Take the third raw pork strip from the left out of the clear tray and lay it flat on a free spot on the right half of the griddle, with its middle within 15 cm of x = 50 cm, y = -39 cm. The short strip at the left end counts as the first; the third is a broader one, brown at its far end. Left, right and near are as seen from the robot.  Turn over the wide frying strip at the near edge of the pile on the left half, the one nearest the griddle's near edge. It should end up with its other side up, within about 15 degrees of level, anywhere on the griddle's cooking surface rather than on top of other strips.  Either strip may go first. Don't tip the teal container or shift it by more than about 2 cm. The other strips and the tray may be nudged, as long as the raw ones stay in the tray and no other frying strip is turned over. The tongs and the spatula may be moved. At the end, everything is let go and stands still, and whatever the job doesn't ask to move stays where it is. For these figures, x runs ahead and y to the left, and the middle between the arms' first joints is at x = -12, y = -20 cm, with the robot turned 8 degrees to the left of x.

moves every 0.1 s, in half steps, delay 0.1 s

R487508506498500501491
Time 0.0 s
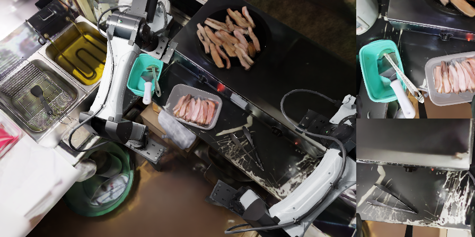C571 R605659298525588540585500447098 L487658369524587542587500450098

R476518512497498502491
R447540525491498504487
R427556536487498506491
R405574546484500509487
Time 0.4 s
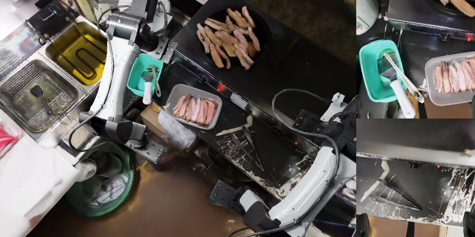C571 R599663301521590538587500450083 L487658369524587542587500450098

R396584550483504507491
R388592553481506508487
R389594555480510506491
R390600559477510509487
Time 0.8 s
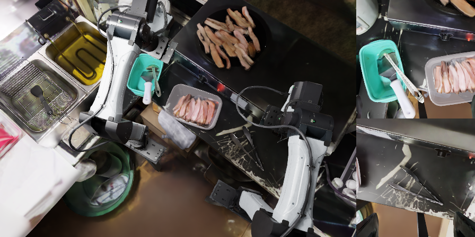C571 R581674308514594531591500458068 L487658369524587542587500450098

R387600559477510509491
R387600559479510508488
R383600556479508508491
R382600558479506508487
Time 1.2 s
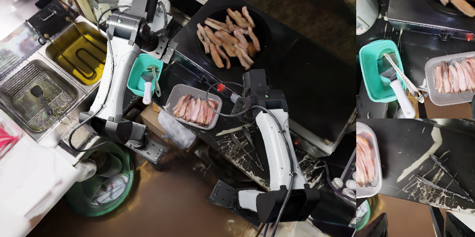C571 R561690319509598519592499460051 L487658369524587542587500450098

R378596560480504509491
R373586569485502513487
R366582571486502515491
R367584568484500516493
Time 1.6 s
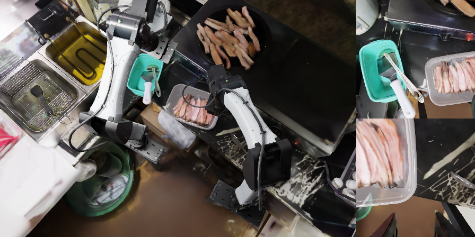C571 R541708328506600504592496462034 L487658369524587542587500450098

R369586567484500516500
R383580556487500514500
R397572547489500512500
R419558534494500509500
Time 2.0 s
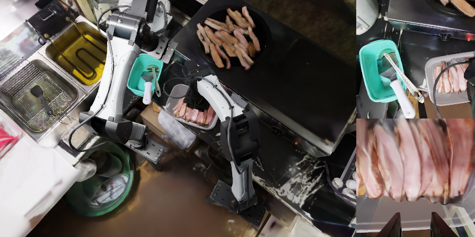C571 R519724340500600495593498464028 L487658369524587542587500450098

R435548526495502506500
R455534516
R466526511
R479516505
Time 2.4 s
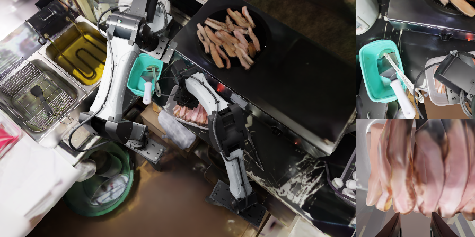C571 R511731345498600493593499464028 L487658369524587542587500450098

R484512501
R486508500
R487508499
R487508499
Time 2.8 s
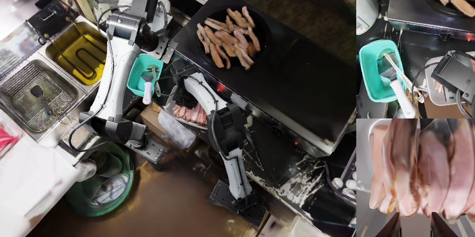C571 R510732345498600493593499463028 L487658369524587542587500450098

R487510499
R490508500
R494506499
hold
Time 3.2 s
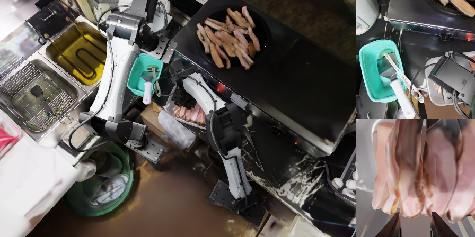C571 R509733345498600492593499463028 L487658369524587542587500450098

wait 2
R497504495
R492508488
R487518475500502500500
R484526463
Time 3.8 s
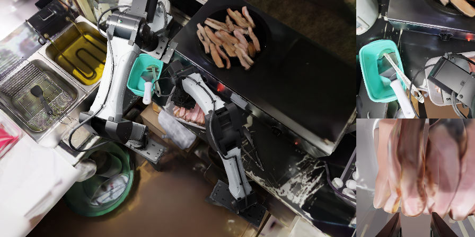C571 R508733345497600492593500463028 L487658369524587542587500450098

R487524460
R488514469503504501500
R494502485504504502500
R500494493504504502500
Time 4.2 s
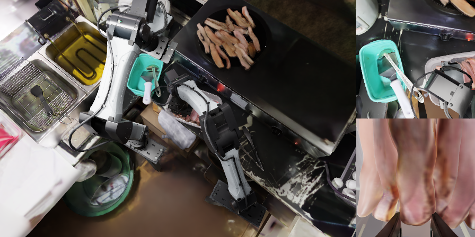C571 R505741340499599490593498463028 L487658369524587542587500450098

R502486499506502501500
R503484498
R503482498
R502482499
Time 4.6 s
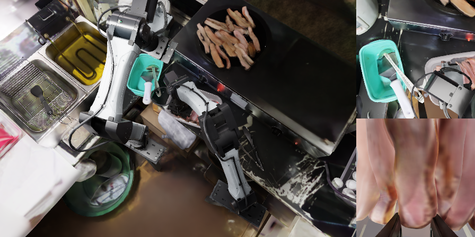C571 R505742339498599489592497462028 L487658369524587542587500450098

R502482499
R502482499
R502482499
R501486502
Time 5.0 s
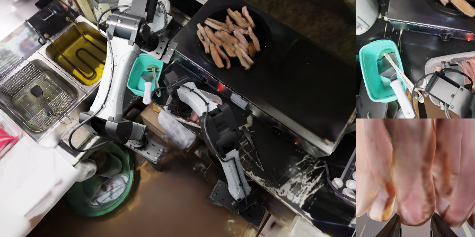C571 R505741338498599490592498462028 L487658369524587542587500450098

R499492503
hold
hold
hold
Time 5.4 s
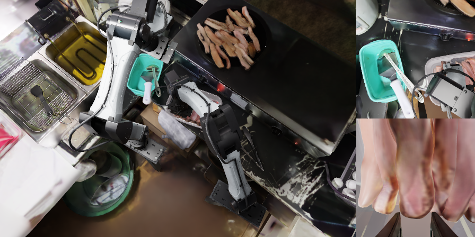C571 R505740338497600492592499462028 L487658369524587542587500450098

R502508499
R502512499
R502520499
R502526499
R503528498
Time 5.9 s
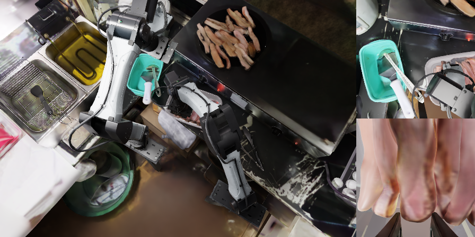C571 R504741339497600493592500462028 L487658369524587542587500450098

R504530495
R505528497
R504526495
R504526495
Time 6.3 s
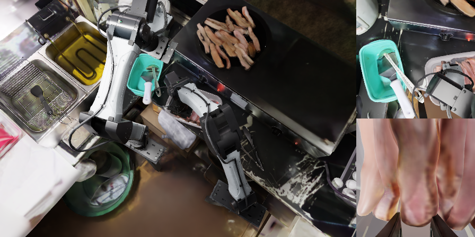C571 R504742339496600493592501462028 L487658369524587542587500450098

R504524495
R505524497
R504524495
R504524495
R505524494
R503510501
R497496507
R498476511
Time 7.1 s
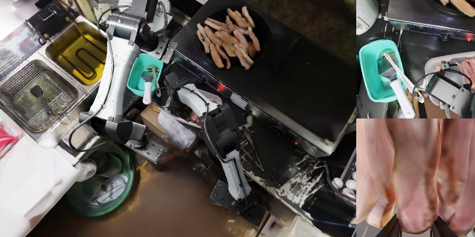C571 R504744339497600492592500462027 L487658369524587542587500450098

R497458517
R506454515
R516448513504502502500
R512452514505502504500
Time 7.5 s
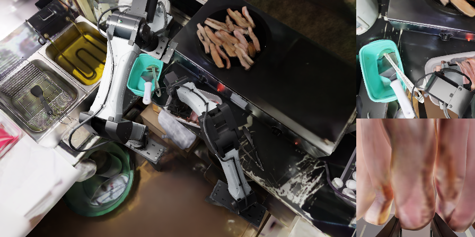C571 R505743338499599489592497462027 L487658369524587542587500450098

R504456512508502504500
R500466510508502504500
R495474506508502504500
R496480505505500504500
R502482506
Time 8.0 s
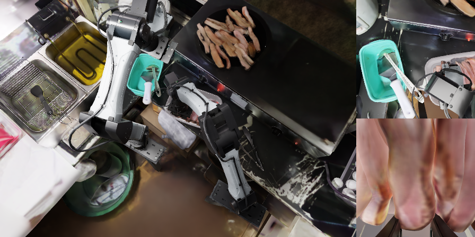C571 R505743338498599490592497462027 L487658369524587542587500450098

R502478506
R502478506
R502476506
R502476506
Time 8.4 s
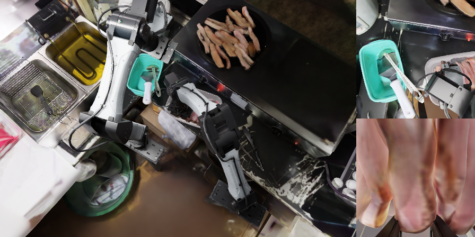C571 R505744338498599490592498462027 L487658369524587542587500450098

R502476506
R502476506
R502476506
R501478504
R499480506
R499488503
hold
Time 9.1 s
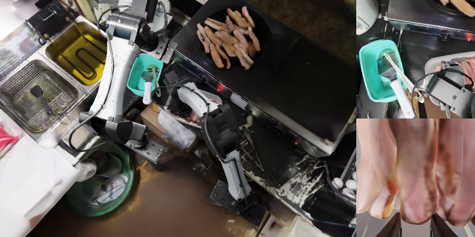C571 R504741339497600492592500462027 L487658369524587542587500450098

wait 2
R502500496
R503500493
R503502493
R502502496
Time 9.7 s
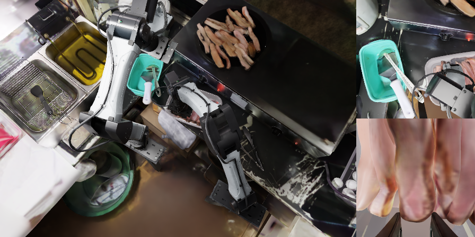C571 R504741338497600492592500462027 L487658369524587542587500450098

R501506497
R501510497
R501516497
R500524500
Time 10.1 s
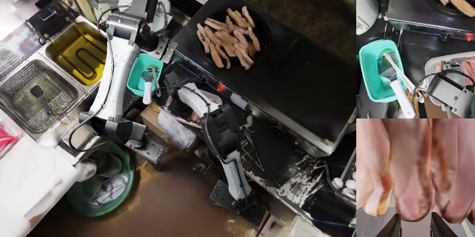C571 R505741338498600491592499462027 L487658369524587542587500450098

R500524500
R499524498
R501522497
R501520497
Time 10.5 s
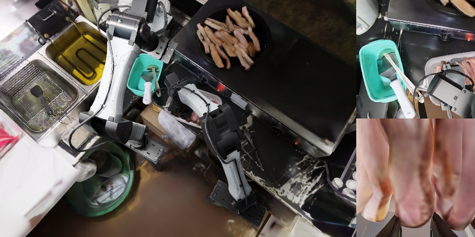C571 R505742338497600492592500462027 L487658369524587542587500450098

R501518497
R502518496
R501518497
R501518497
R501516497
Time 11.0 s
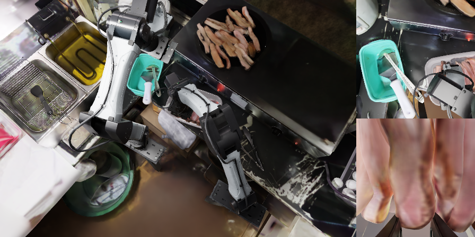C571 R505743338497600493592500462027 L487658369524587542587500450098

R502516496
R502516496
R504514495
R502512496
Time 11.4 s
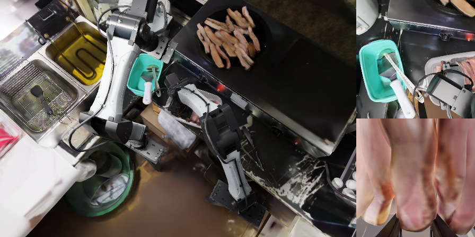C571 R505743338497600493592500462027 L487658369524587542587500450098

R503506498
R502504499
hold
hold
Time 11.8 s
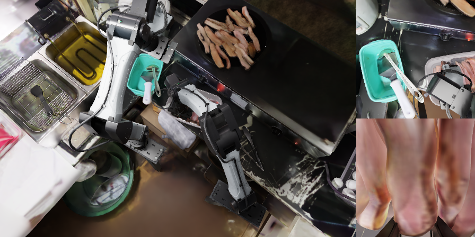C571 R505745338497600492592500462027 L487658369524587542587500450098

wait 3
R500500500500502500495
R500500500502502499495
R500500500502500499490
R502500499500500500490
R502500499500500500490
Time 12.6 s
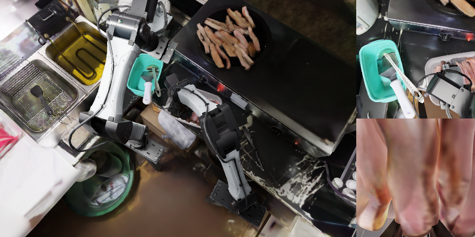C571 R505745338497600492592500462022 L487658369524587542587500450098

R502500499502502499490
R502500499500500500495
R502500499499500498495
R502498499499500498495
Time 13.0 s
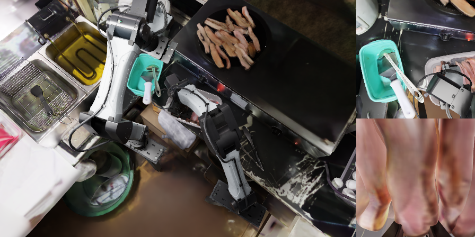C571 R504745338496600492592500462021 L487658369524587542587500450098

R503498501502500499505
hold
R502500499
R499498506
R495496511
R495490511
R495484513
R493460515
R493438515
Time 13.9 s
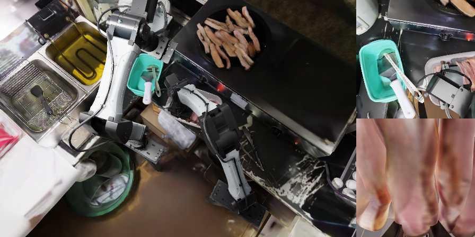C571 R505744337497600491592499462021 L487658369524587542587500450098

R495404518
R497376524509500503500
R519360528513500505500
R540350533518500509500
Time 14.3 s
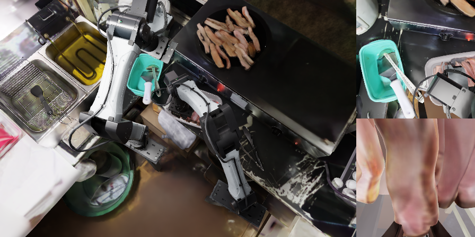C571 R506737335501599484592493462021 L487658369524587542587500450098

R579358533520500511500
R607374528518498509500
R629392518516496506500
R640410502511492502500
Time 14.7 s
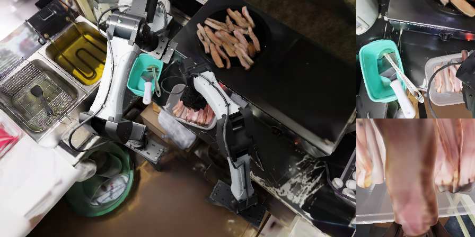C571 R520720339497599488591498458021 L487658369524587542587500450098

R643428499512490499500
R645438499514488500500
R648450500516486499500
R650458503518486495500
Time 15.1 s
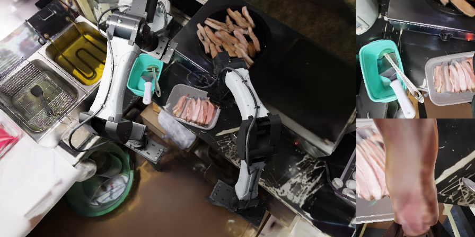C571 R545713338497599490590499456021 L487658369524587542587500450098

R652466504520484494500
R650468506520484494500
R652468504520484494500
R653468506521484492500
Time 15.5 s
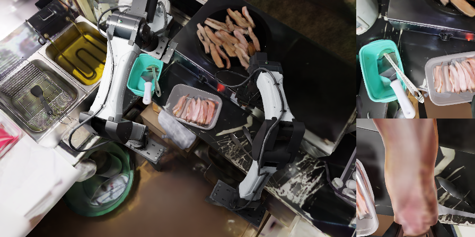C571 R572713338498600495590500457021 L487658369524587542587500450098

R652468504521484492500
R651468507520484491500
R647472512519484492500
R644478522518484490500
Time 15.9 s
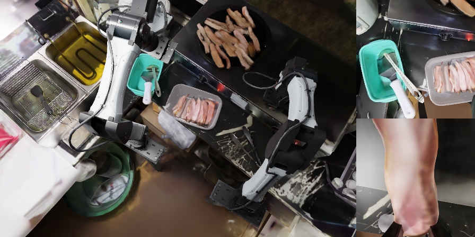C571 R594712337499600500590501457021 L487658369524587542587500450098

R626496520508484494500
R606504519501486497500
R572514516494486499500
R549518515490488500500
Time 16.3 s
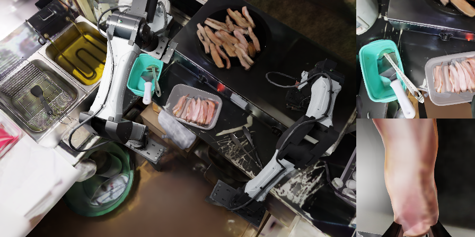C571 R619715338501600502592500460021 L487658369524587542587500450098

R528514512494492499500
R519508514499494496500
R512498511502496496500
R510500510
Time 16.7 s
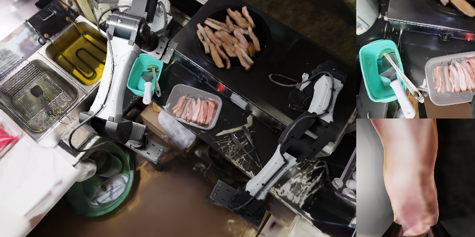C571 R622720338499600496593499462021 L487658369524587542587500450098

R510500510
R508500509
R508500509
R508500509
R508500509
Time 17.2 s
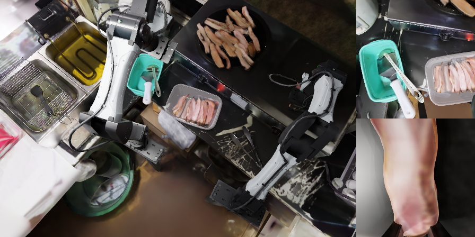C571 R622720338500600496593499463021 L487658369524587542587500450098

R506500508
R505500507
R503500505
R502500503
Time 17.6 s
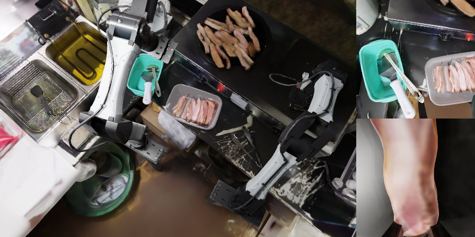C571 R623720339500600497593499464021 L487658369524587542587500450098

hold
hold
R501498502502500499521 L506504501502498499494
R500498500502500499521 L512508504503496501494
R497490499501500502512 L525518507504490499491
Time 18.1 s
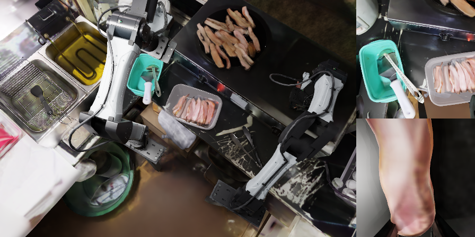C571 R624720339502600497593497464035 L487658369524587542587500450094

R492482498 L533526509507484500494
R492476498504500502500 L543536509512476499492
R494470502508500502500 L548542513514468500494
R491454497514498500500 L555550516516460499491
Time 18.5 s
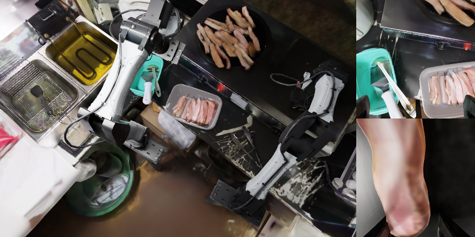C571 R625720339502600497593497463041 L496663372524585547588501453083

R487438495520498498500 L558556521518454497494
R479418483529498497500 L559558522519448499491
R473396475536500492500 L559562529519446499494
R467384462539500490500 L560566534520446501491
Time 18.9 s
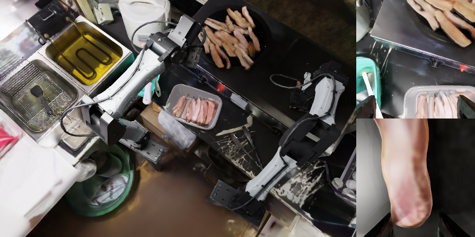C571 R624718339503600501593498464041 L509670373520580557593502464073

R459384455541498489500 L557566533522446500494
R457400452538498491500 L559562532524446500492
R457414452533498494500 L559560532526446499494
R464434462525498497500 L563558534528448498491
